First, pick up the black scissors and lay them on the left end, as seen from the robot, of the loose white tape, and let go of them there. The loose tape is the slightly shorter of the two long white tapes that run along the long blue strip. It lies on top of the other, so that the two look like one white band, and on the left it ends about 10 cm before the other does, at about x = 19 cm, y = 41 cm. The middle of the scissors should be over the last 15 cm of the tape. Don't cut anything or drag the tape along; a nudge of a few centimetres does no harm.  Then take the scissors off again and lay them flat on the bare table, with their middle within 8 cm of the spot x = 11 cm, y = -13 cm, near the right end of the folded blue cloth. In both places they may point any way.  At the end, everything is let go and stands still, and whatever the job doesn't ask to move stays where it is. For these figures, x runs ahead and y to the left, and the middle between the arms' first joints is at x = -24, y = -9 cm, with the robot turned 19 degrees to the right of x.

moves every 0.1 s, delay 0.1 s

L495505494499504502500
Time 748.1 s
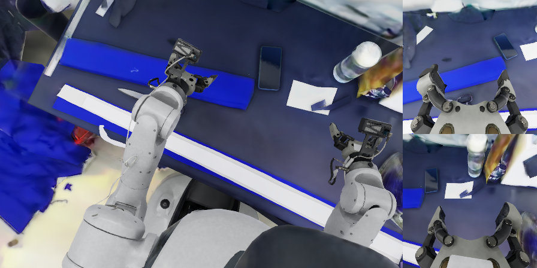C586 R613712272519558579597500476121e577707154 L498709319539559571588500452121e444703208

L491511488497507504500
L481520480494514510495
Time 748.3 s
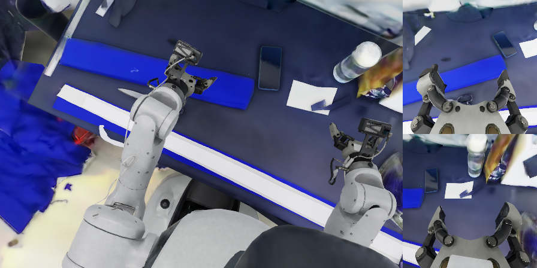C586 R613712272519558579597500476121e577707154 L497711316541561568585501447121e441703207

L476525474492522514495
L472526476491523516493
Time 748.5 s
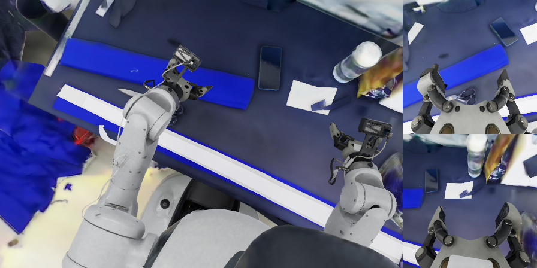C586 R613712272519558579597500476121e577707154 L493716310546569556574506433117e435701208

L474526477491523516500
L476525478491524516495e451475525
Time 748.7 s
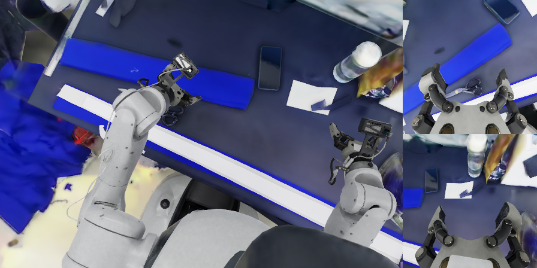C586 R613712272519558579597500476121e577707154 L487722304546580539556508418112e424696213

L476525479491525517500e449468530
L475528477491526518500
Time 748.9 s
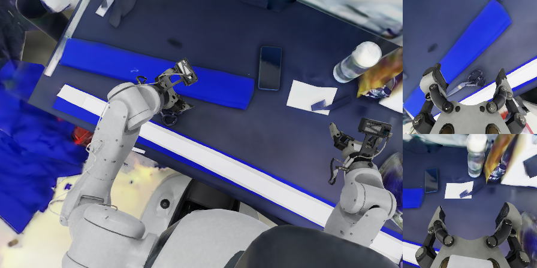C586 R613712272519558579597500476121e577707154 L483726300543585529543509410111e417692217

L478528477491525517500
L478531476491524516500e472468528
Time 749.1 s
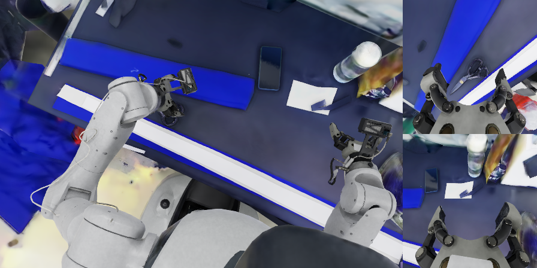C586 R613712272519558579597500476121e577707154 L479732295536592515524507403110e411686223

L477533476491523514500e474467528
L479528481494515510500
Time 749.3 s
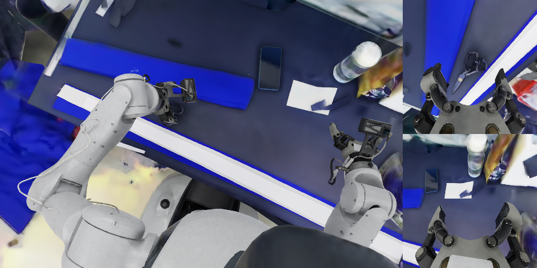C586 R613712272519558579597500476121e577707154 L474739290528596504506502400110e406681227

L487520487497506505500
L494510492e492491502
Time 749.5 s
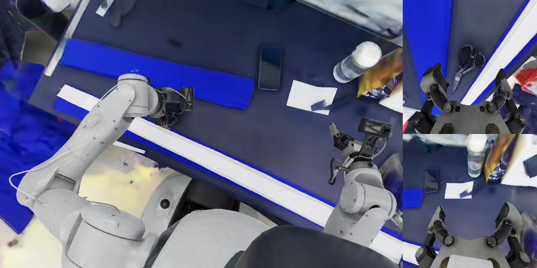C586 R613712272519558579597500476121e577707154 L471743287525597501501500400110e404678229

L498504497e493491504
L498500500
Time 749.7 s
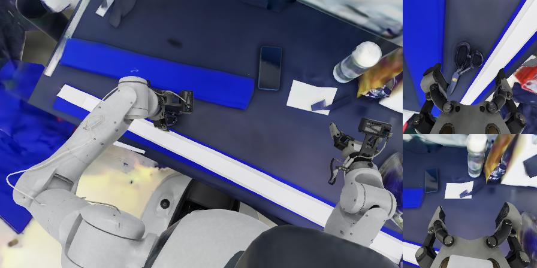C586 R613712272519558579597500476121e577707154 L471744286524597500501500400110e403677229

hold
hold
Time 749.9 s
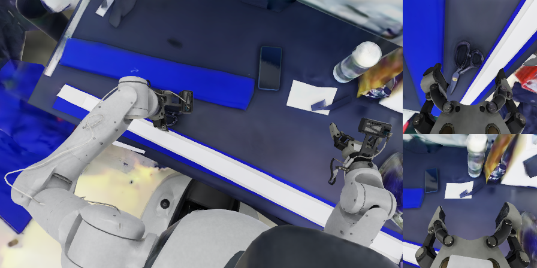C586 R613712272519558579597500476121e577707154 L471744286524597500501500400110e403677229

L502507501
L504515502499500499500
L504521501498500499500e502498510
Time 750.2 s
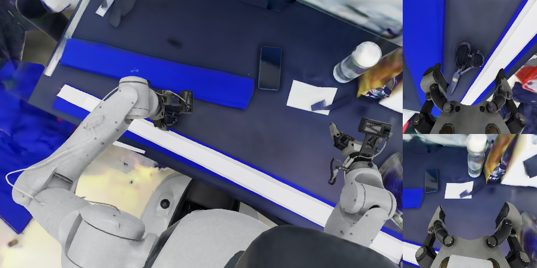C586 R613712272519558579597500476121e577707154 L471747287525597500500499400110e404677230

L503523502498500500500e501495513
L498520501
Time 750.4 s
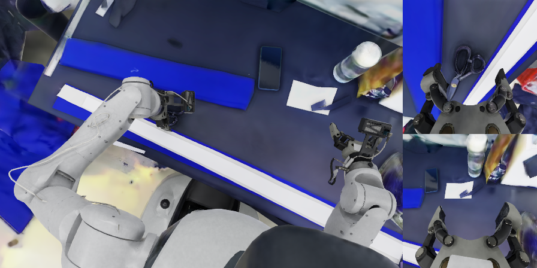C586 R613712272519558579597500476121e577707154 L472751287525597498501498400110e404677231

L500515500
L501510500
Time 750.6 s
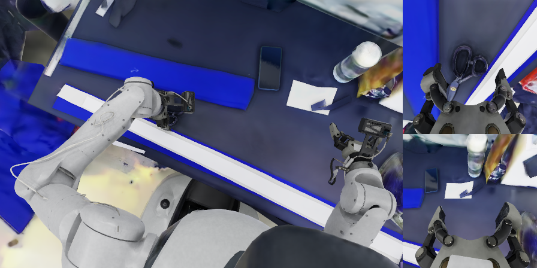C586 R613712272519558579597500476121e577707154 L472755287524597498501498400110e405678232

L500508500e497492508
L500504500500500500460e495490508
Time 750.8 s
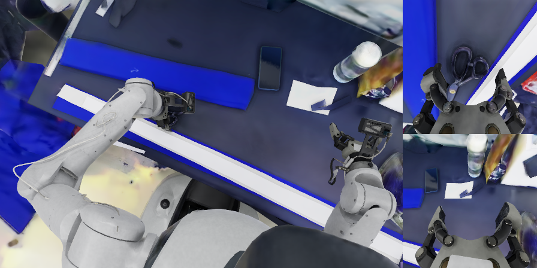C586 R613712272519558579597500476121e577707154 L473756287525597498501498400104e405677233

L497501500500500501460
L500500500500500500460
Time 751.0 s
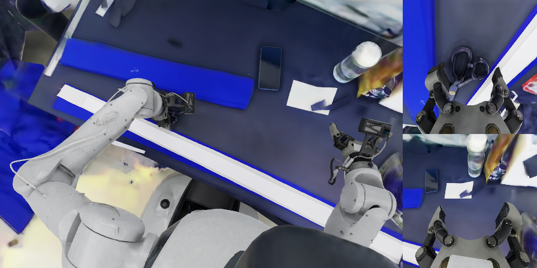C586 R613712272519558579597500476121e577707154 L472756287525597498501498400083e404676234

L500501500500500500460
L500500500500500500460
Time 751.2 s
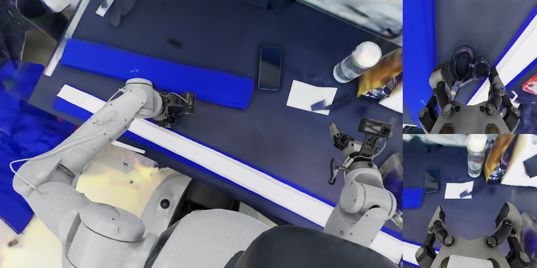C586 R613712272519558579597500476121e577707154 L472757287525597498501498400083e404676234

L500500500500500500460
hold
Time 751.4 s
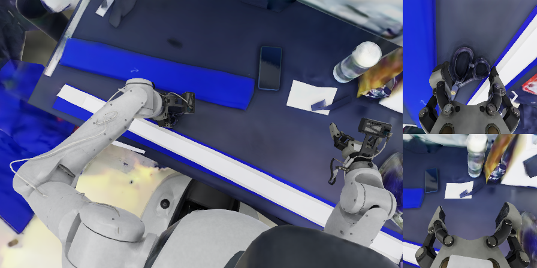C586 R613712272519558579597500476121e577707154 L472757287525597498501498400083e404676234

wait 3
L500492500
L499485500
L489472501
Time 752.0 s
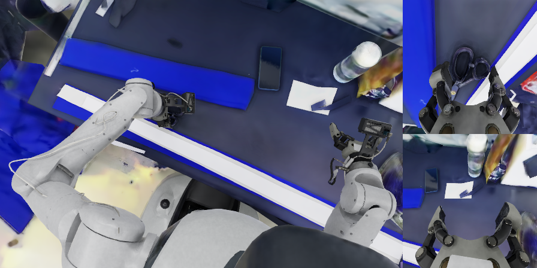C586 R613712272519558579597500476121e577707154 L472754287525597497501497400083e403674234

L478463500500498500490e474458504
L458469499501496501490e467440499
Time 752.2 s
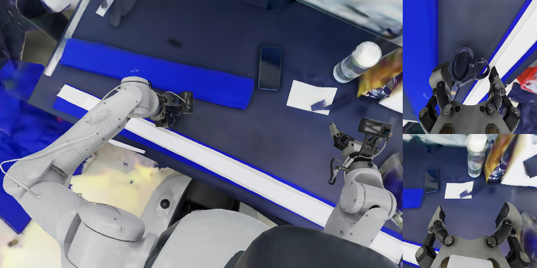C586 R613712272519558579597500476121e577707154 L466745287526597498503497400083e396663234

L444479496501496501490
L436493492500496502490
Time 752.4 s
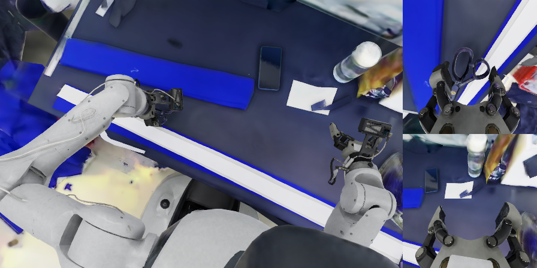C586 R613712272519558579597500476121e577707154 L458742286527596499506497400083e392653234

L435501492500496503490
L438513490499497502490
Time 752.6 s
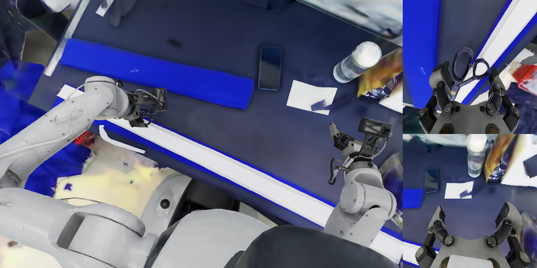C586 R613712272519558579597500476121e577707154 L447742285526597500507498400083e388645229

L442519492499495501490
L465521496500496500490e498496493
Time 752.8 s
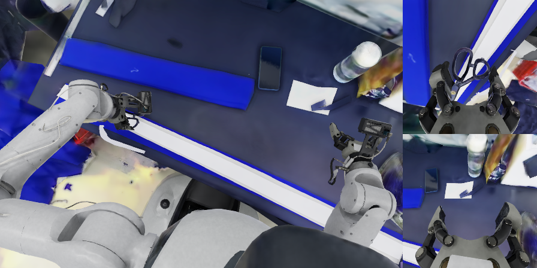C586 R613712272519558579597500476121e577707154 L434746283525597499510497401083e387645224

L484520500e500485514
L491518498499501502460
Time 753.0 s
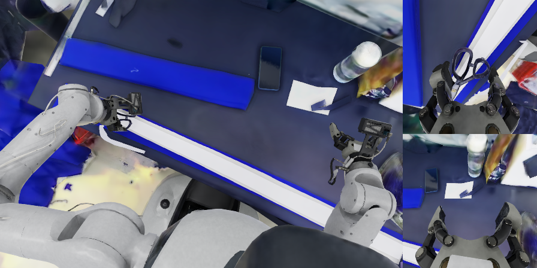C586 R613712272519558579597500476121e577707154 L431750284526597501511498401064e387644224

L495516497498500502460
L499510500500500500460
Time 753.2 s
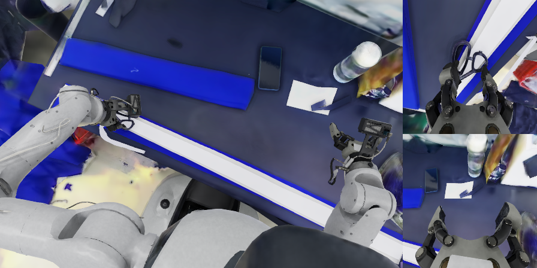C586 R613712272519558579597500476121e577707154 L430753284525597501511498401035e387643228

L499509497499500500464
L500500500500500500481
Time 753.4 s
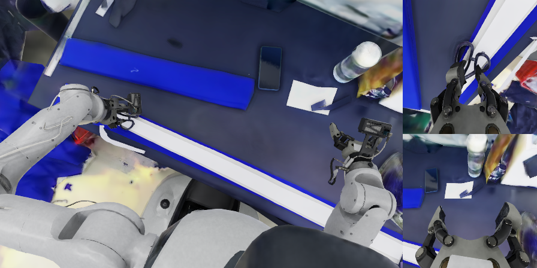C586 R613712272519558579597500476121e577707154 L431754284525597501512498401001e388642229

L500500500500500500500
L502501502
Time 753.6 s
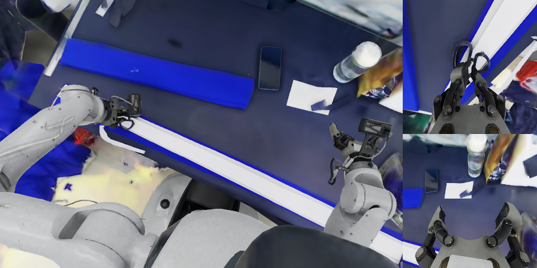C586 R613712272519558579597500476121e577707154 L431753285525597502511499401000e388641230

L500502498
hold
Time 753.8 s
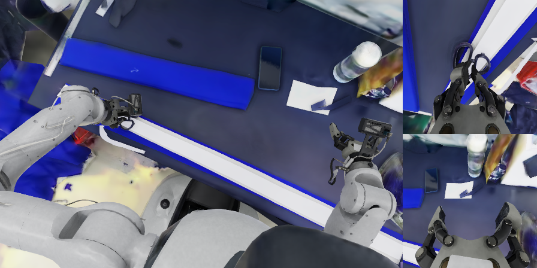C586 R613712272519558579597500476121e577707154 L431754284525597501511498401000e388640231

Le499505496
L501490501500500500514
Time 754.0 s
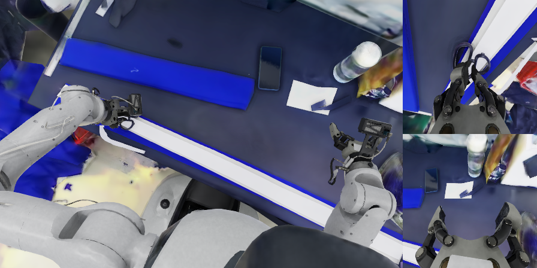C586 R613712272519558579597500476121e577707154 L431754284525597501511498401000e388641230

L502481501500500500508e496500486
L504477500501500500540e496500484
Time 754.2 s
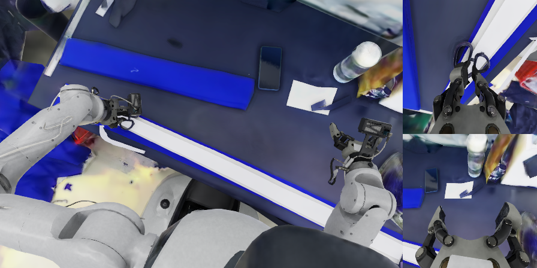C586 R613712272519558579597500476121e577707154 L431749284525597501511498401014e387641227

L505478498501500500540
L504488498500500499540
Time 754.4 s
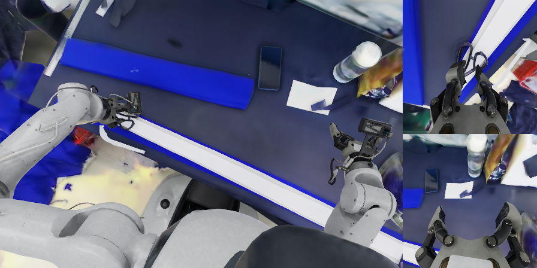C586 R613712272519558579597500476121e577707154 L432745284525597501511498401045e386642224

L502496500500500499540
L499499499500500500540
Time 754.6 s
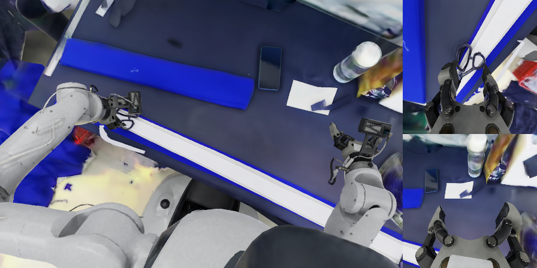C586 R613712272519558579597500476121e577707154 L433745284526597501511498401066e386642224

L499500500500500500540
L499500500500500500526
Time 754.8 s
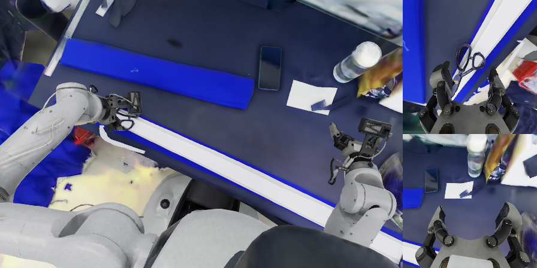C586 R613712272519558579597500476121e577707154 L432745284526597501511498401096e386642223

L499500500500500501512
hold
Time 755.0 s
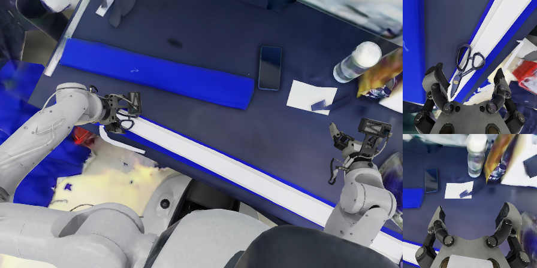C586 R613712272519558579597500476121e577707154 L432745284525597501511498401107e386642223

hold
hold
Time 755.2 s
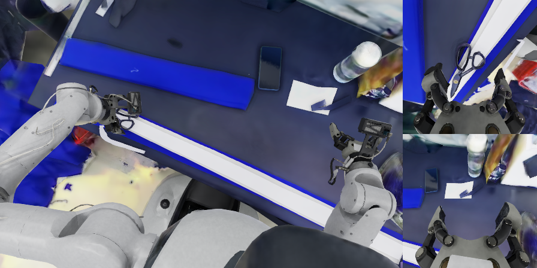C586 R613712272519558579597500476121e577707154 L432745284525597501511498401107e386642224

hold
L501507500
L501514500501499500500
L499520498500498501500
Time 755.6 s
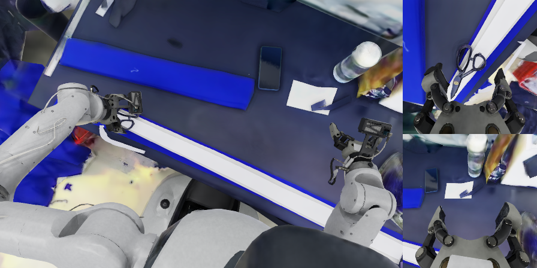C586 R613712272519558579597500476121e577707154 L433747284526597503512500401107e387641226

L499522498
L499518498
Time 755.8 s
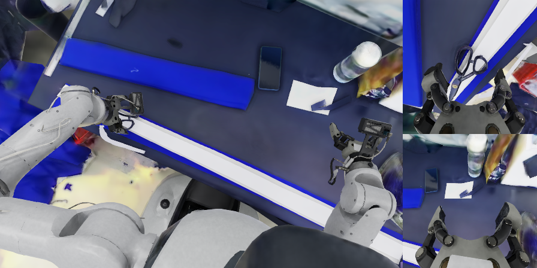C586 R613712272519558579597500476121e577707154 L433752284526597503514500401107e388639230

L497515498
L497511498
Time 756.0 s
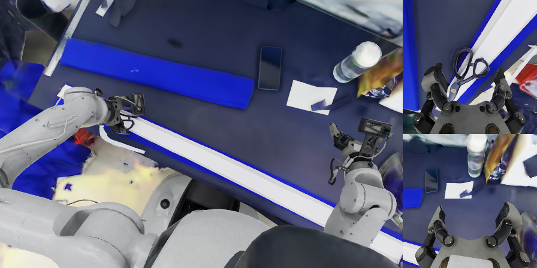C586 R613712272519558579597500476121e577707154 L434755284526596504515500401107e390635237

L494508497e511482525
L496505496500501502460e504495509
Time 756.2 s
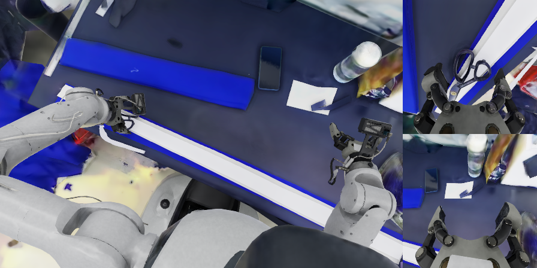C586 R613712272519558579597500476121e577707154 L433756285525597503514500401107e392632242

L498503497500500501460
L499500499500500500460
